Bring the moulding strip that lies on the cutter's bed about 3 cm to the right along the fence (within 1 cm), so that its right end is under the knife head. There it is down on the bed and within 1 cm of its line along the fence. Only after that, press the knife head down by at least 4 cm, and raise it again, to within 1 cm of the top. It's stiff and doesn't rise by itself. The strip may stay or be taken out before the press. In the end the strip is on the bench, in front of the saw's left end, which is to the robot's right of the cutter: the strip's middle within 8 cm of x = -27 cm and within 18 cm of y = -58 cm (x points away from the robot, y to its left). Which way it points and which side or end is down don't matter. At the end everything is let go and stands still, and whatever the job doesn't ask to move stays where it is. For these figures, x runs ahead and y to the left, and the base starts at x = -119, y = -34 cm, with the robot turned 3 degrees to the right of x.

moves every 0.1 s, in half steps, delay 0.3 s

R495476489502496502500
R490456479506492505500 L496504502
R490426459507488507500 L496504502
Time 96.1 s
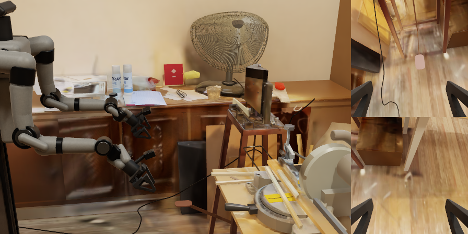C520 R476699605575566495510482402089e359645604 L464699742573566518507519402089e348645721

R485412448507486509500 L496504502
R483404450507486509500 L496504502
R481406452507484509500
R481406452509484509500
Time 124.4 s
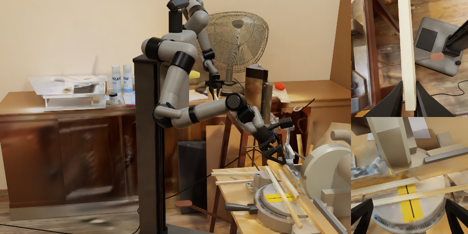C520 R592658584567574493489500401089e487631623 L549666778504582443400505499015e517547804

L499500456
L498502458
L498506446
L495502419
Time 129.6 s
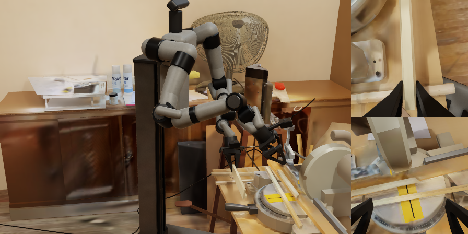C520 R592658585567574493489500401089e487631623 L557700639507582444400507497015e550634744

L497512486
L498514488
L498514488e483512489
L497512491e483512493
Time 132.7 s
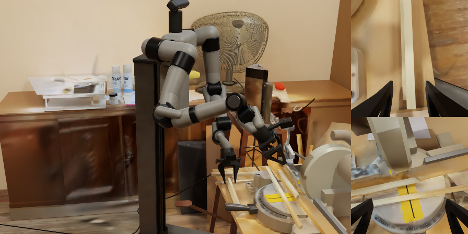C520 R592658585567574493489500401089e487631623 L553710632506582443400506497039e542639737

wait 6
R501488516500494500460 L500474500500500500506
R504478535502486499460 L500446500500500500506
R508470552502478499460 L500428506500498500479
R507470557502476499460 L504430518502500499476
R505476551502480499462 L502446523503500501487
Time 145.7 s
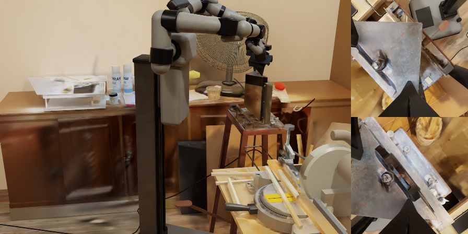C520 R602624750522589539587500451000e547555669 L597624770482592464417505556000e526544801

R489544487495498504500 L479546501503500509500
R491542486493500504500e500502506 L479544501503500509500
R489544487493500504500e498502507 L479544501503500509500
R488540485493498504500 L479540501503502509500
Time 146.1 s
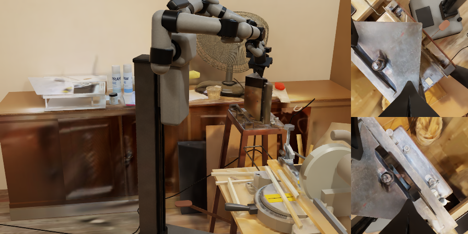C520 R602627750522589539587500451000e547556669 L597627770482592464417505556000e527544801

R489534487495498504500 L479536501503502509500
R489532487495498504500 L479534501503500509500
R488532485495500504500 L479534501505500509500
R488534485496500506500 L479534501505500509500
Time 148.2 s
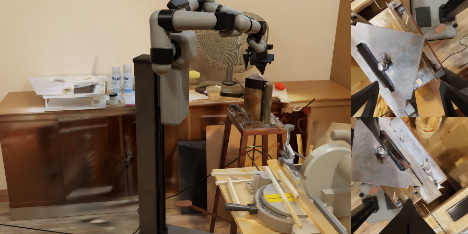C520 R601620739519591537587502451000e543549662 L595623768484594469408498540079e521543801

R500480426e475496441 L495486487504474499500
R499486429 L494488483504478499500
R499492424 L496488482505478496500
R499494422 L498490482505474496500
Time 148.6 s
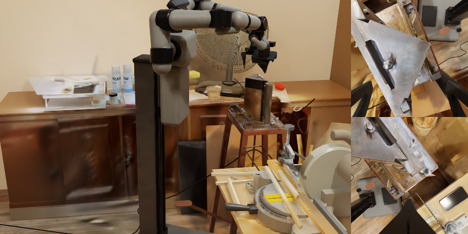C520 R601615726520591537588500452000e538545652 L594621766490595471403498524089e516543802

R497494429 L495492480504478499500
R499492437 L495496480504476499500
R499492449 L495500479506474498500
R500496462e483504474 L495500479504480499500
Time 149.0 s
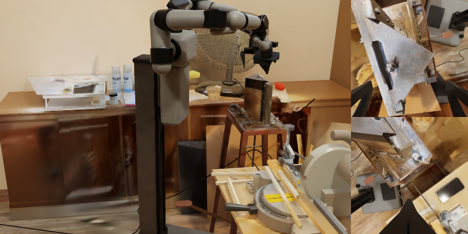C520 R601613711519591537587501451000e532544643 L594619763497597474400498508089e513542802

R500498481e492506484 L497506480504484499500
R498502494 L498512482504484499500
L494512483502492499500
L494512489
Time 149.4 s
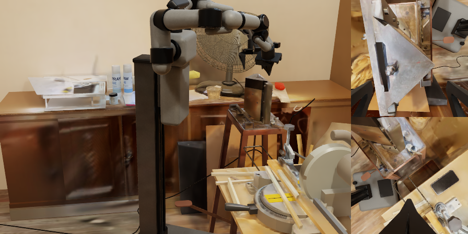C520 R601612702520591536587500451000e528543638 L593620760502597478400500490089e513542802

L495516498
L494518496
L494518494
L496516495
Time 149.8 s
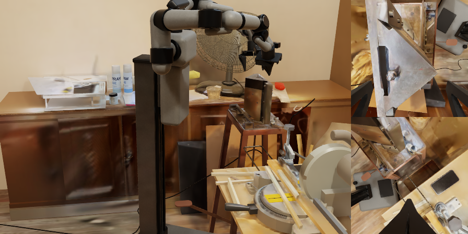C520 R601612702520591536587500451000e528543637 L594621759505598480401502485089e515541802

L496516495
L496510495
L496504495
L496502495
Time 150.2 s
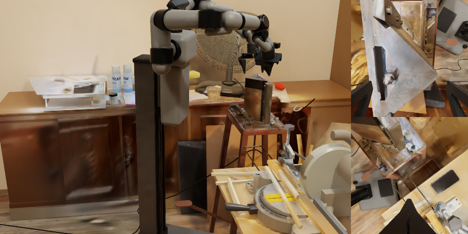C520 R601613702520591536587500451000e528544637 L593625759505598480401502485089e516542801

L497502497
L497502497
hold
hold
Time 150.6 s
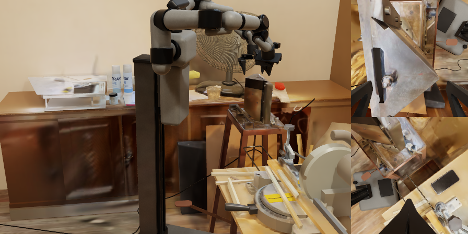C520 R601613702520591536587500451000e528544637 L593625758505598480401502485089e517542801

hold
L497510499
L497518499499498503500
L496524499
L498522501
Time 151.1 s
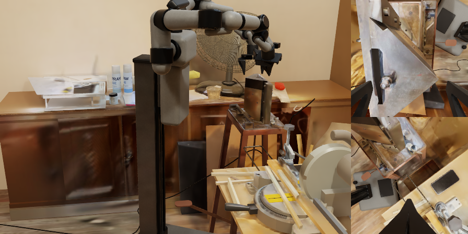C520 R601613702520591536587500451000e528544637 L593626758505598479401501485089e517542801

L501516502
L503514501
L503512501
L501514504
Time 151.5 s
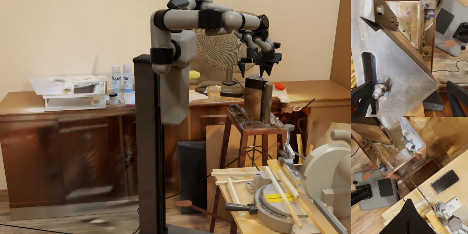C520 R601613702520591536587500451000e528544637 L592630758503598479401500484089e519542801

L501510502
L501508502
L503508501
L501506502500500500493
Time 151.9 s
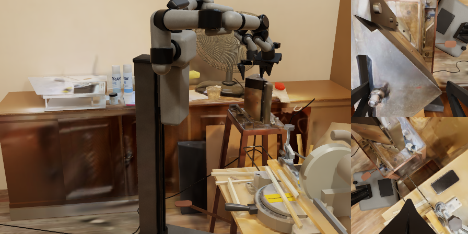C520 R601613702520591536587500451000e528544637 L592633757503598479401500485089e520542801

L501504504500500500493
L503500503500500500488
L501502502500500500492
L498502501501500502487
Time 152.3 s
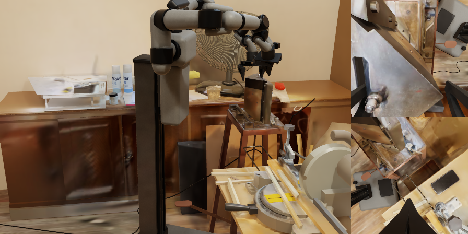C520 R601613702520591536587500451000e528544637 L592634757503598479401500485085e521542801

L496500501501500502489
L498500501501500502489
L498500501501500502489
hold
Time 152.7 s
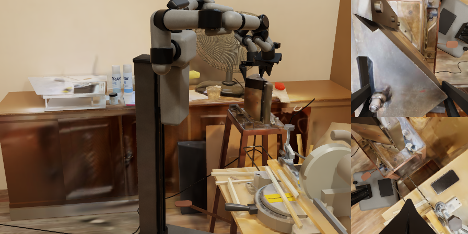C520 R601613702520591536587500451000e527544637 L593634758504598478401501485078e521542801

hold
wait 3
L500496500
L501492497
L505488496
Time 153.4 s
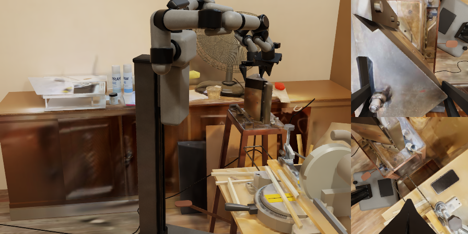C520 R601613702520591536587500451000e527544637 L593634758504598479401500485078e521542801

L505486496
L504484494
L506478494
L510474492
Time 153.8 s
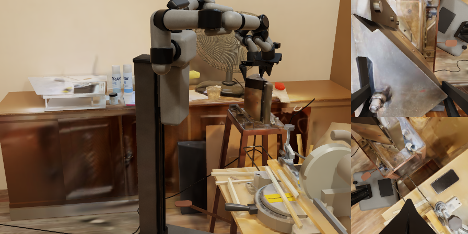C520 R601613701520591536587500451000e527544637 L593634758503598480401500485078e522542800

L513468489
L513462489
L513456489496500495490
L515452488495500493490
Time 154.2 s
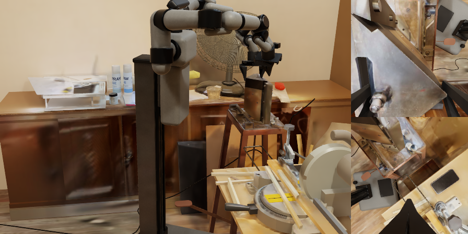C520 R601613701520591536587500451000e527544637 L593634758501598481401498485078e522542800

L513450489495500493490
L513448489495500493490
L515444488495500493490
L515444488495500493490
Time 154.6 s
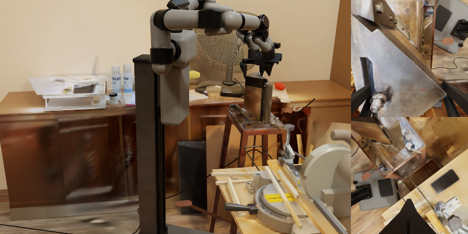C520 R601613701520591536587500451000e527544637 L593631758500598481401497485078e522541800

L515444488495500493490
L515442488495500493490
L515440488495500493490
L516446490495500491490
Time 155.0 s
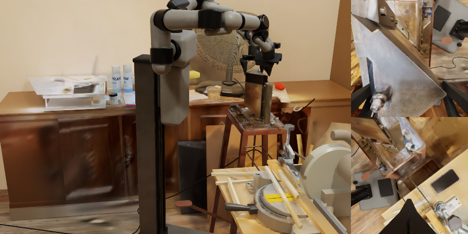C520 R601613701520591536587500451000e527544637 L593626758499598481401497485078e520541800

L516452490495500491490
L516460490497500491490
L516464490497500491490
L516466490497500491490
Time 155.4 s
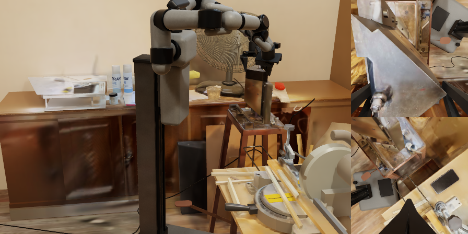C520 R601613701520591536587500451000e527544637 L593622758499598481401496485078e518541800

L516466490497500491490
L516466490497500491490
L516466490497500491490
L516466490497500491490
L516466490497500491490
L516460490497500491490
L516456490497500491490
L516458490497500491490
L516462490497500491490
L511478494497500491490
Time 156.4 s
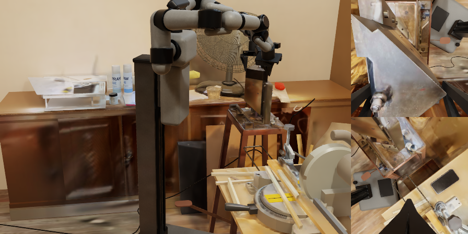C520 R601613701520591536587500451000e527544637 L593621758499598481401496485078e518541800

L504492499497500491490
L503494497497500491490
L503498497497500492490
L505496496498500494514
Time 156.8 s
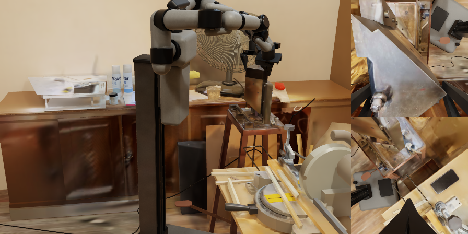C520 R601613701520591536587500451000e527544637 L593621758499598481401496485078e517541800

L505494496498500494513
L506496498498500494511
L508496499500500494500
L508496497
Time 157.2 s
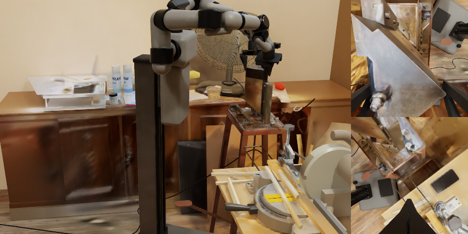C520 R601613701520591536587500451000e527544637 L593621758501598480401497485084e516541801

L508496497
L506496498
L503472501
L502448499
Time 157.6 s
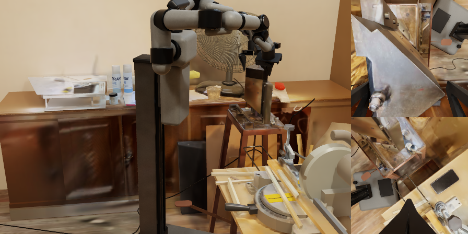C520 R601613701520591536587500451000e528544637 L593620757501598479401498485089e516541801

L490430514
L483424529
L477432538
L476440536
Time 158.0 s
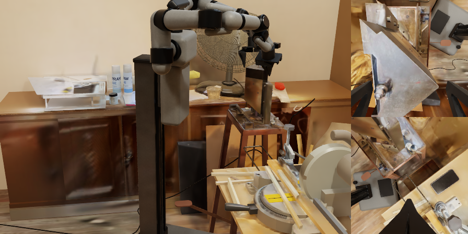C520 R601613701520591536587500451000e528544637 L592614757501598479401498486089e513541802

L486466520
L499486509
L501498504
hold
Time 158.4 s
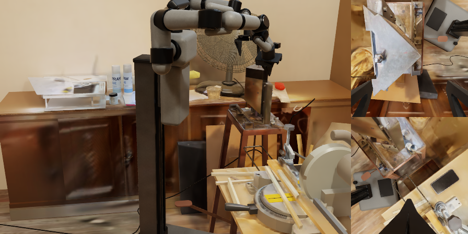C520 R601613702520591536587500451000e528544637 L587602763502598479401499485089e503544804

hold
hold
hold
hold
hold
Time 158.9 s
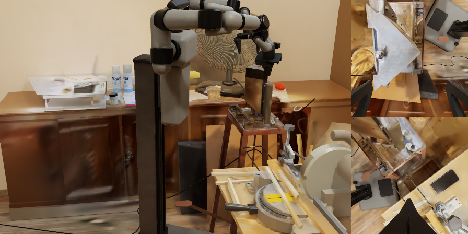C520 R601613702520591536587500451000e528544637 L587601764503598479401500485089e502545804

hold
hold
hold
hold
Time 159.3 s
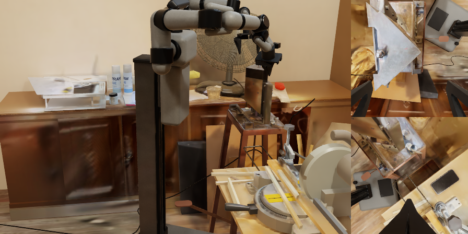C520 R601613702520591536587500451000e528544637 L587601764503598479401500485089e502545804

hold
hold
hold
hold
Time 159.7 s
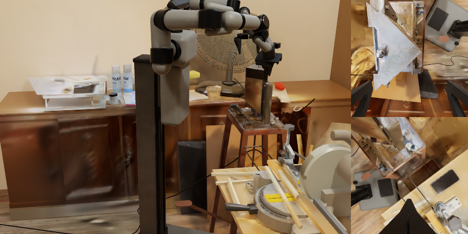C520 R601613702520591536587500451000e528544637 L587601764503598479401500485089e502545804

done
